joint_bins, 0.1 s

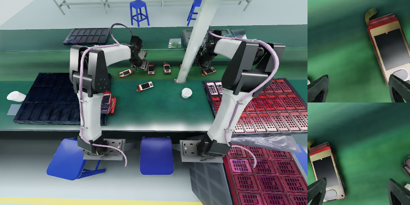R joints -7 135 108 -37 -5 15, 557 -315 64, 45 4 -89, -32 -93 -20, 74. L joints -17 138 110 -32 0 0, 553 87 51, 47 -15 -87, -31 -95 0, 70. Camera 22 -20 558, 41 3 -91, 2 -100 -2

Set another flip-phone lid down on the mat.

128 128 127 130 139 137 213 136 125 124 126 140 147 203
